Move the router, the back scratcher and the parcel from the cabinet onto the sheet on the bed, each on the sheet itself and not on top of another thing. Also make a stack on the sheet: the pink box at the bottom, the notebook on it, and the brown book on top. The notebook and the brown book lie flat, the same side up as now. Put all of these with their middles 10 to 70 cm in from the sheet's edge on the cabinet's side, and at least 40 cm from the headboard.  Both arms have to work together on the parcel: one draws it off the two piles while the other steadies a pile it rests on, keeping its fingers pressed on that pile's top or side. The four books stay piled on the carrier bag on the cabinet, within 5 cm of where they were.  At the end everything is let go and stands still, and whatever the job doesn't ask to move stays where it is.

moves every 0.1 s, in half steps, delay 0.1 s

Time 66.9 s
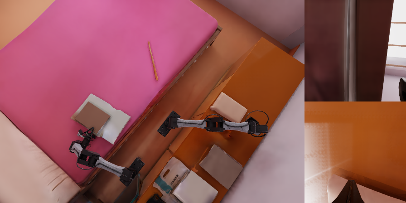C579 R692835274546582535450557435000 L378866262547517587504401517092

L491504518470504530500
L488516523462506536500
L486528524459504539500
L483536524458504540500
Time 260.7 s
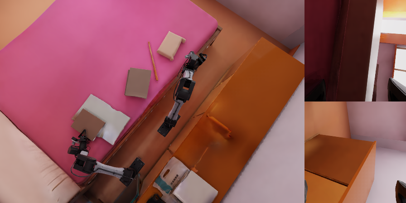C579 R605823400571544555535410527098 L357871257504530595499405530067

hold
hold
L497496500
L497494500
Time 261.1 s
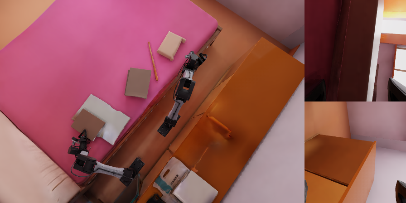C579 R605823400571544555535410527098 L358871257504530595499405531067

L497494500503502500460
L496494498503502500460
L496494495508502501460
L498498491510500497469
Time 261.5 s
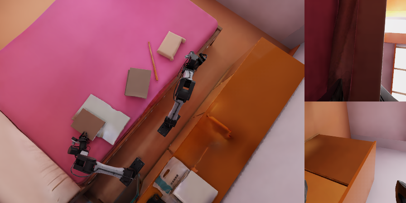C579 R605823400571544555535410527098 L358869257505527596502404527028

L499514486506496492476
L501540479499488480482
L503540479502490480482
L504536476505490481482
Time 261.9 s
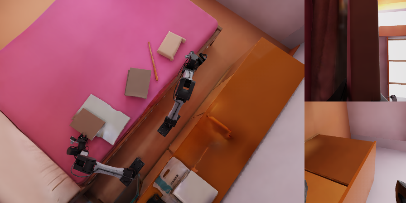C579 R605823400571544555535410527098 L357866258508518598508402518018

L502534475503490482490
L501530473504492483490
L501526476503492485490
L499522477501492486490
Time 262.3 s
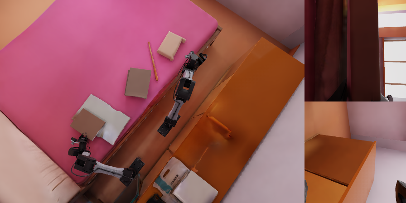C579 R605823400571544555535410527098 L358867257507515599506401514018

L499512480503494485490
L498502481504494486490
L497488484508494488490
L497474484512496490490
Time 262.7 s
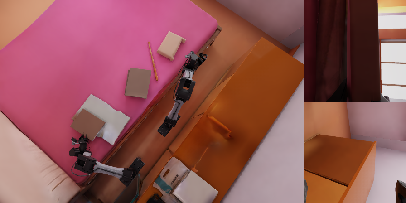C579 R605823400571544555535410527098 L358868256506513599502401513018

L496446485513496494490
L493418488513498500490
L491386489509500505490
L485350494509502508490
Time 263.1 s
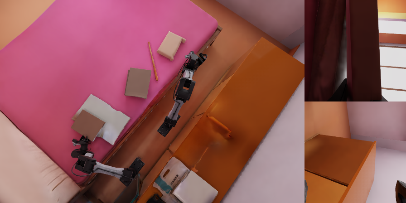C579 R605823400571544555535410527098 L360866255504510599493401510018

L477360501509504514490
L473368504511504522490
L478388502508504522490
L489416499507504518490
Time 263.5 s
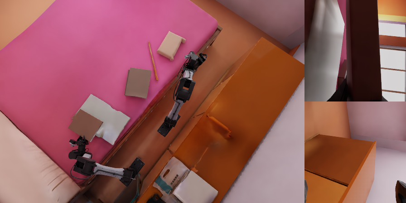C579 R605823400571544555535410527098 L359853254503509600490401509018

L489430499507504518490
L484436500508504522490
L484436500508504522490
L484436500508504522490
L484436500508504522490
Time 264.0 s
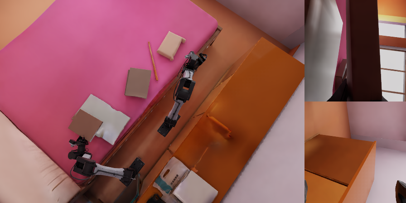C579 R605823400571544555535410527098 L359852254503509600488401510018

L484438500507504521490
L489450499507504518490
L496470501506506513490
L503492500504504507490
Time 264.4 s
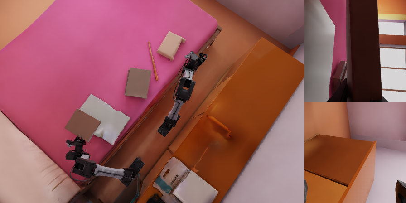C579 R605823400571544555535410527098 L357844254503507600496400507018

L504504502
L500508503
L500510503
L498510501
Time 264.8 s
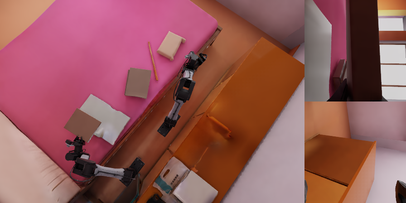C579 R605823400571544555535410527098 L357843254505506600499400506018

L498510501
L498510501
L498510501
L498510501
L500510500
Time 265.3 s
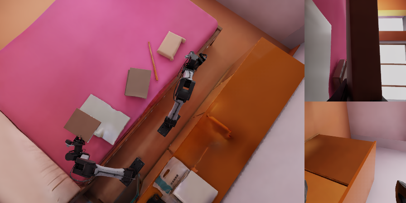C579 R605823400571544555535410527098 L357843254505505600499400505018

L500512500
L500512500
L500510500
L499506498
hold
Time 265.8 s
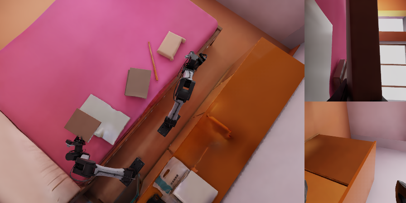C579 R605823400571544555535410527098 L357844254504506600498400506018

hold
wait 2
L501500504
L502502519499500498490
L503504542496498498490
